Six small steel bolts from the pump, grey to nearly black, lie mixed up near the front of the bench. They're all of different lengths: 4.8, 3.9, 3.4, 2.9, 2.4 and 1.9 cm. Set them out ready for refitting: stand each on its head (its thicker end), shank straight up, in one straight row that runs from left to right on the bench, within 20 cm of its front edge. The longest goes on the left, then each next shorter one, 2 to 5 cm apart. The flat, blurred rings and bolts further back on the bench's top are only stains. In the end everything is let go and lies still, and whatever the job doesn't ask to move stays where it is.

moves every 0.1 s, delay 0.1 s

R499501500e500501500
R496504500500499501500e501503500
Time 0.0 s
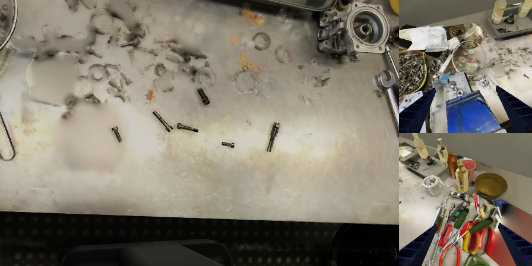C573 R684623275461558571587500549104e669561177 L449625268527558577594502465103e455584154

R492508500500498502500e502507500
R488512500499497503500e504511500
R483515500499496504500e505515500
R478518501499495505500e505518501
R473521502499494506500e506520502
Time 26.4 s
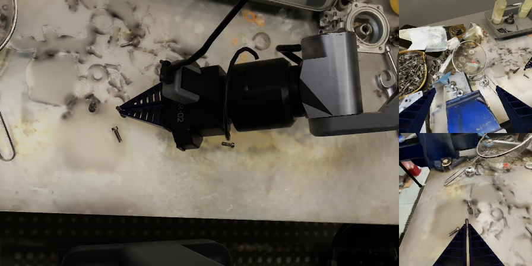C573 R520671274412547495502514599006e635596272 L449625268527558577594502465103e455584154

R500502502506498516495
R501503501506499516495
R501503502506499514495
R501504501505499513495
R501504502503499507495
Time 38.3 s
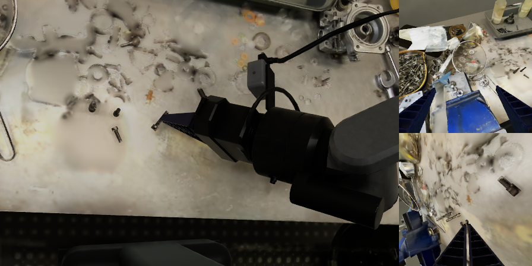C573 R535672272435569532565572477006e639591272 L449625268527558577594502465103e455584154

R493500503513488502495
R494500501513487501495
R496501501513487501495
R497501501514488501495e510511492
R499501501514488501495e512513490
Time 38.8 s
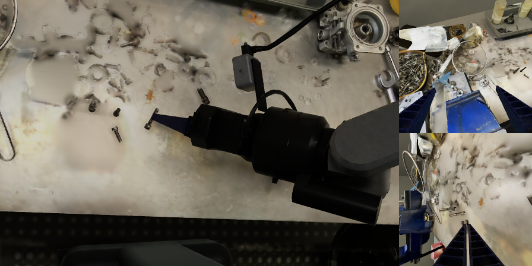C573 R532672273426559532565575512006e642596269 L449625268527558577594502465103e455584154

R497499501514488502495
R498499503514489501495
R498501501514489501495
R498501501515489501495e509512490
R499502501515490501495e509513489
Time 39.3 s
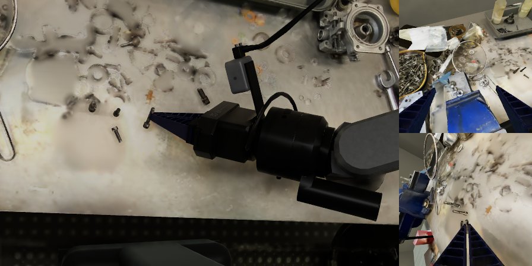C573 R531672273418549529556569545006e646601265 L449625268527558577594502465103e455584154

R498499503515490502495
R498500502516490501495
R498500503516491501495
R498500502516491501495
R498500502516492500495
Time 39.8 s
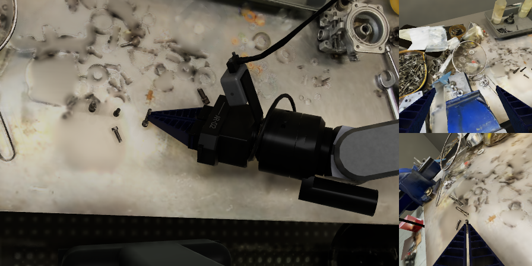C573 R530672273411538526544552573006e650606261 L449625268527558577594502465103e455584154

R498500502517492500495
R497500501517492501495e504513489
R497501502516492500495
R497500502517493499495
R497499502518493499495
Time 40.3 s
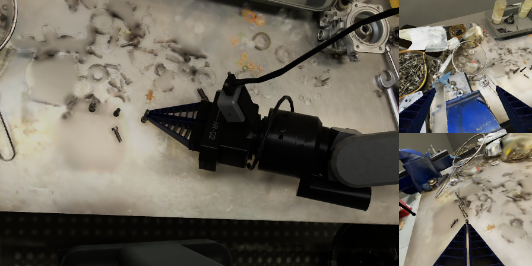C573 R530673274408531523532525591006e651611257 L449625268527558577594502465103e455584154

R497501501517493499495e502510492
R498501502515493499495e501509493
R498500502513494499495
R498501502508497499495
R498502500
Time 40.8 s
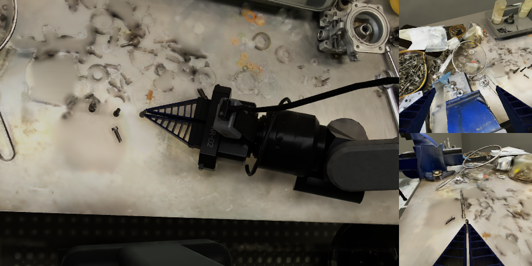C573 R529674274406528521522501598006e651614255 L449625268527558577594502465103e455584154

R499503500
R499503500
R499500501500500501521
R499499501500500501521
R499499501500500500515
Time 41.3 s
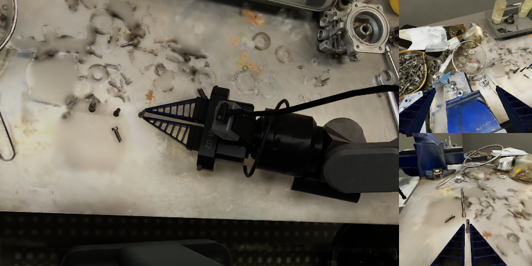C573 R529675274406528520522501598023e651615254 L449625268527558577594502465103e455584154

hold
R498498501
R499499500
hold
hold
